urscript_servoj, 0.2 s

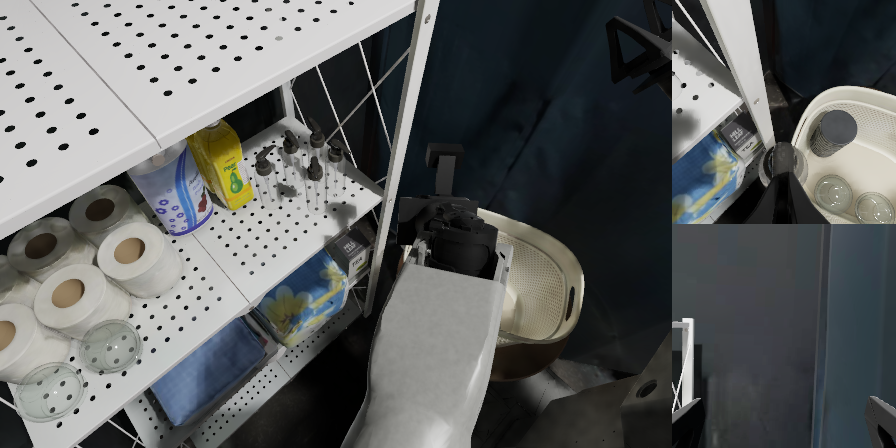R joints 12 -5 -4 147 -4 -22 0, 457 -236 340, 92 2 38, 0 -100 4, 89. L joints 56 63 -68 -130 91 43 -27, 494 79 130, 51 -52 -69, -70 -71 1, 5. Camera 340 400 610, 40 -35 -85, -66 -76 1
servoj([0.2062, -0.0821, -0.0648, 2.5620, -0.0650, -0.3910, -0.0082]) # right
rq_move(2) # right
servoj([0.9688, 1.0937, -1.1921, -2.2728, 1.5796, 0.7515, -0.4631]) # left
rq_move(240) # left

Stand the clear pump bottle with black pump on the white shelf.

servoj([1.0071, 1.2418, -1.1110, -2.2515, 1.7068, 0.7477, -0.4930]) # left
rq_move(255) # left
